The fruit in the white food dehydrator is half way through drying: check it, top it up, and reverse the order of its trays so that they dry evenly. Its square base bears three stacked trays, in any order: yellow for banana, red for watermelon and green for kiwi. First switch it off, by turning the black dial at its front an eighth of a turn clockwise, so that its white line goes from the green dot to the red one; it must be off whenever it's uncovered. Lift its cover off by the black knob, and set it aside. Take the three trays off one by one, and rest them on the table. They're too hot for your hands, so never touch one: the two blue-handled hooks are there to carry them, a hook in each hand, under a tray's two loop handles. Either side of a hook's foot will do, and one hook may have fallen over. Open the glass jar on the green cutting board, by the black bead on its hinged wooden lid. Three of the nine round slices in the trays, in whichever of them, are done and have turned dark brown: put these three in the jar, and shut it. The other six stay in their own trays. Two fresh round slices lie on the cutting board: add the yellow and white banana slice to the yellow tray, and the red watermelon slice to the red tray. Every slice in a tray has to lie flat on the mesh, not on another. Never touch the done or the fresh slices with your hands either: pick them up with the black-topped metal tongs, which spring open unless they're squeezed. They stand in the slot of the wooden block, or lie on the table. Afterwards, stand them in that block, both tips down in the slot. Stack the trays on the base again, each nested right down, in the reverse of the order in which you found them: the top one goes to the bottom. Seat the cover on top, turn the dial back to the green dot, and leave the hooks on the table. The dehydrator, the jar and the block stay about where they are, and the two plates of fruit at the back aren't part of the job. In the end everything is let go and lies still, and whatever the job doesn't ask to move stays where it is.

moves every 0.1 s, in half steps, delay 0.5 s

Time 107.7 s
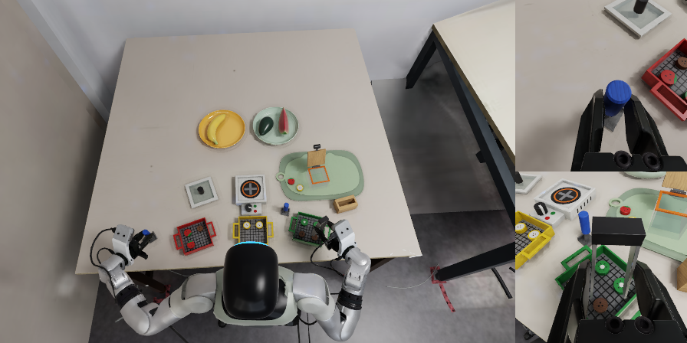C561 R548744330448535578583501555037e556740254 L405753325536550579591499459018e423728257

R504504496
R504502498
hold
hold
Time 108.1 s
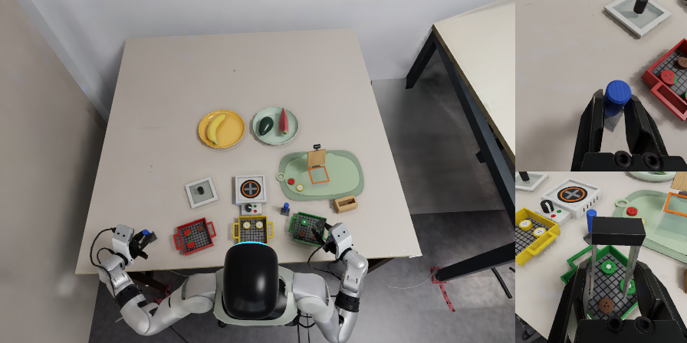C561 R546745329446534577582500557037e554740252 L405753325536550579591499459018e423728257

R504504498500492500500
R506508496502482500500
R508512493502476500500
R506514496502474500500
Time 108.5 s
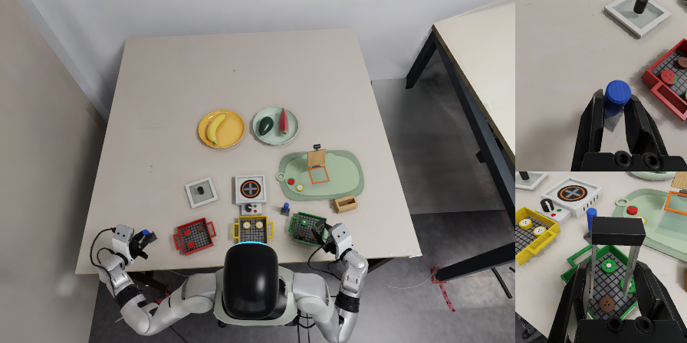C561 R546746329446534577582500557037e554740252 L405753325536550579591499459018e423728257

R502522498500482500500
R502530498500492500500
R500534500
R498534500
R498522502
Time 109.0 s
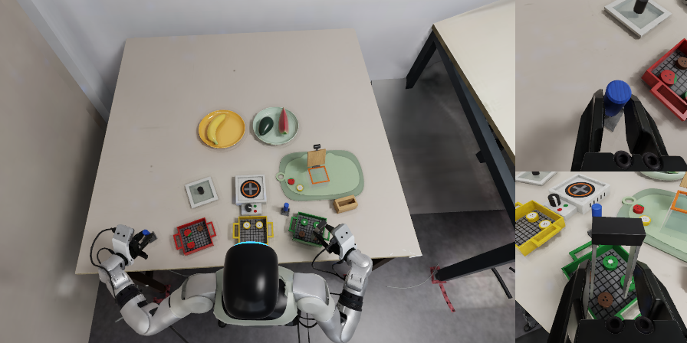C561 R547747328439534572576500565037e556739253 L405753325536550579591499459018e423728257

R496510500
R498504500500498500490
hold
R498502500498500500481
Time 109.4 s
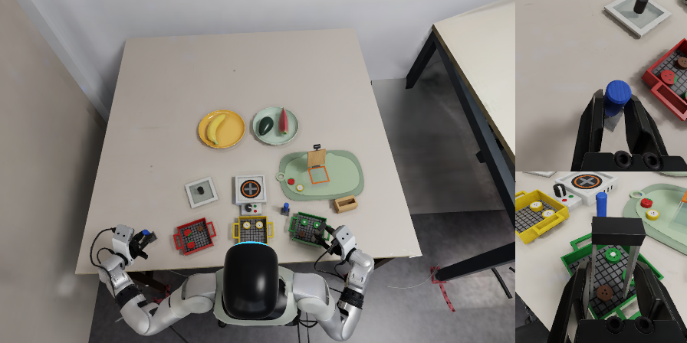C561 R548752327436534569573500568037e556740254 L405753325536550579591499459018e423728257

R498502500498500500484
R500502502498500500487
R500502500498500500487
R500502500500500500487
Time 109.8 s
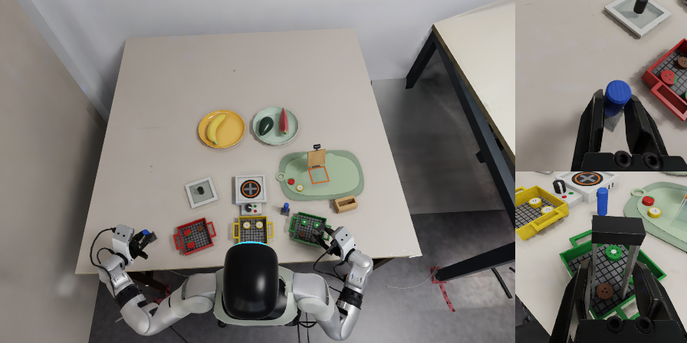C561 R547754327435533568572499569033e555740254 L405753325536550579591499459018e423728257

hold
hold
R500484500
R500468500
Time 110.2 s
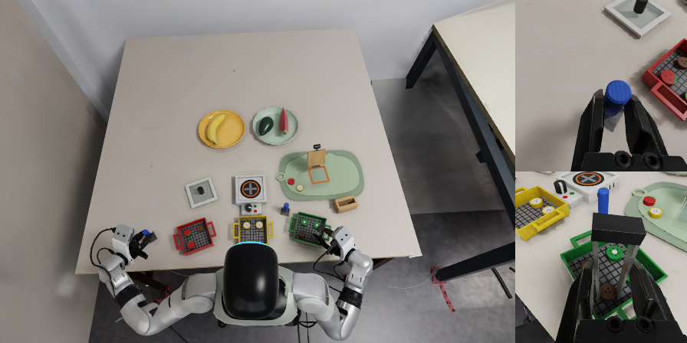C561 R547754327435533568572499569029e555740254 L405753325536550579591499459018e423728257

R500452500
R500442500
R500460500
R500476500
R500488502
R500488502
R502490502
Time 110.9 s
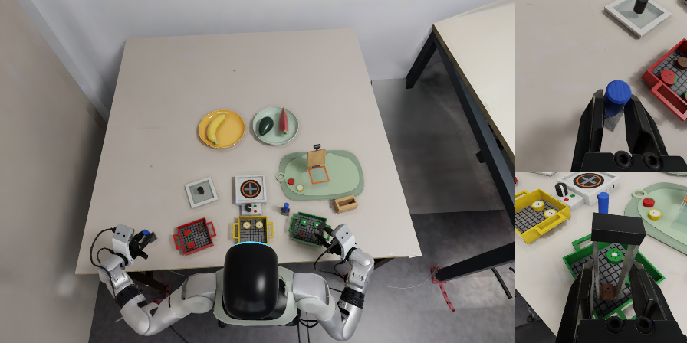C561 R547750327435535568572500569029e557739254 L405753325536550579591499459018e423728257

R500490500
R500492500
R500494500
hold
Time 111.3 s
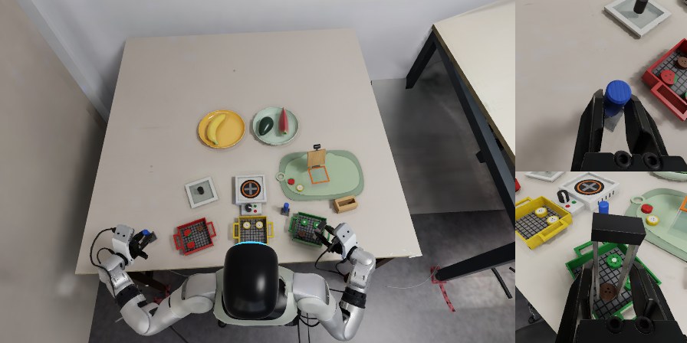C561 R547747327435535568572501569029e558738254 L405753325536550579591499459018e423728257

hold
hold
hold
R504488530500508500490
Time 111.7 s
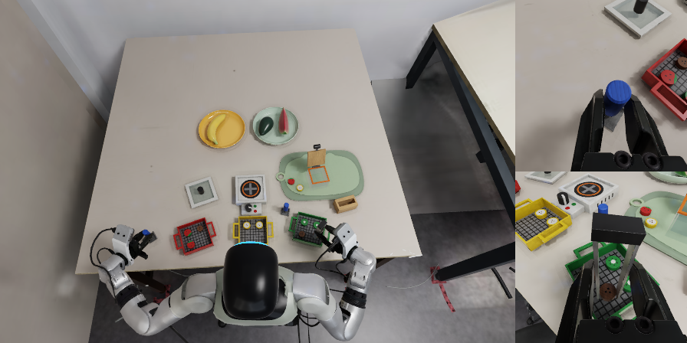C561 R547746327435534568572500569029e558738254 L405753325536550579591499459018e423728257

R506476558500516500490
R508464590500524502490
R509462604498530504490
R512462611496534504490
R512466613494534504490
R514472609494534504490
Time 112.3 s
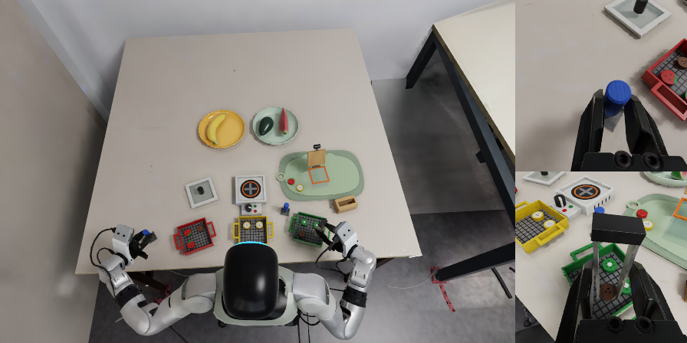C561 R548744330437533570574498567029e559738257 L405753325536550579591499459018e423728257

R514474607494534502490
R516490605494532500490
R515508603494532502490
R513532595496530500490
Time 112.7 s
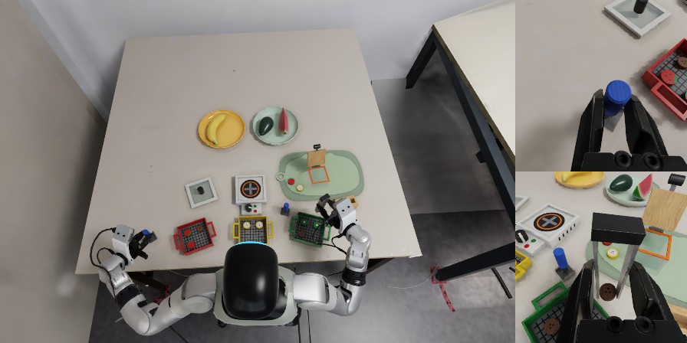C561 R550735349450530581585497553029e562739272 L405753325536550579591499459018e423728257

R511540591498526498490
R505544568500518496490
R503542548502512496490
R498544526502504496490
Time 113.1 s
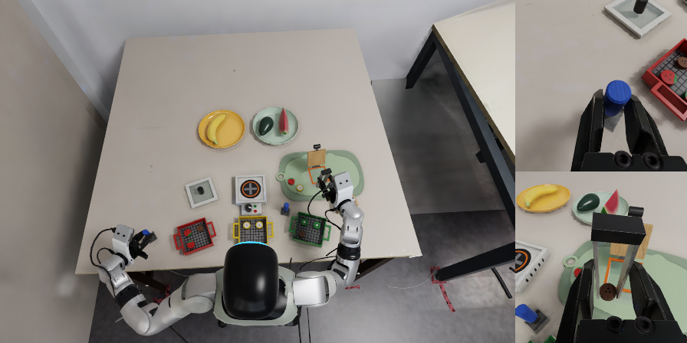C561 R552729368465529589593500536029e560736290 L405753325536550579591499459018e423728257

R493548517
R489544517
R485538521
R485530519504498496490
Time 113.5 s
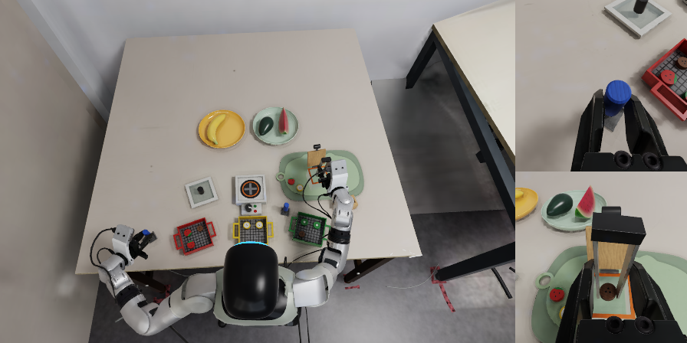C561 R555737381479530593598502522029e555736298 L405753325536550579591499459018e423728257

R483526515504496496490
R485510513506496496490
R487502509
R484502507
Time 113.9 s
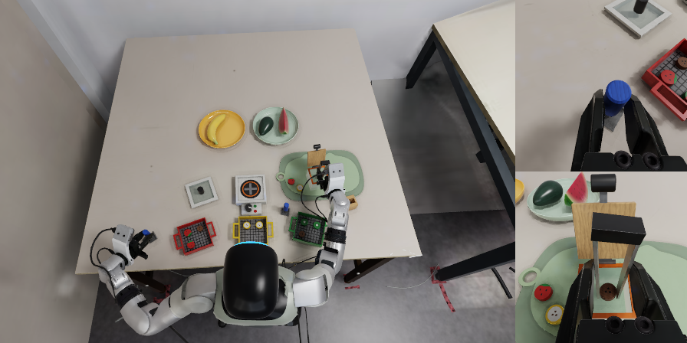C561 R556746384482531593598502519029e553738297 L405753325536550579591499459018e423728257

R484500505
R484502505
R484500505
R486502503
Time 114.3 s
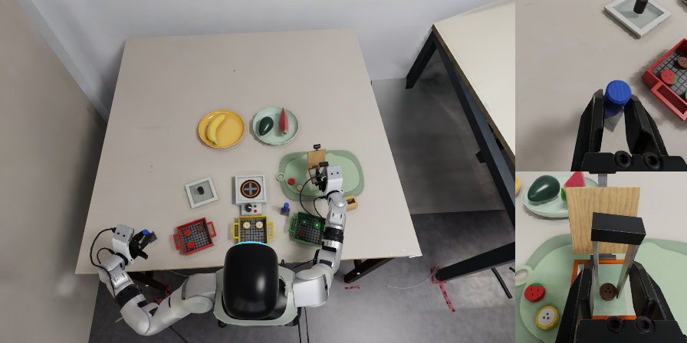C561 R556750385482529594598501519029e551739298 L405753324536550579591499459018e423728257

R490500503
R494500500
R496500500
hold
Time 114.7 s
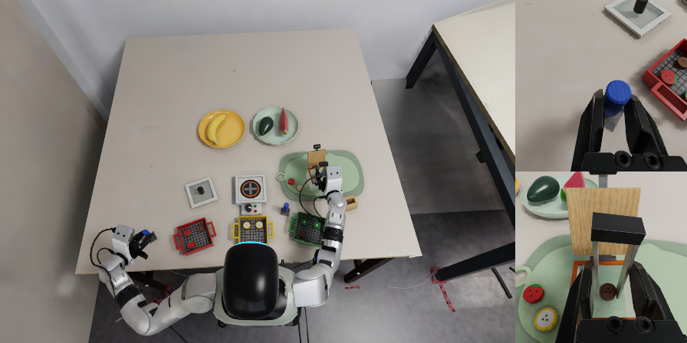C561 R555750386482528594598500519029e551739298 L405753324536550579591499459018e423728257

hold
R498500500500500502514
R498500500498500502505
hold
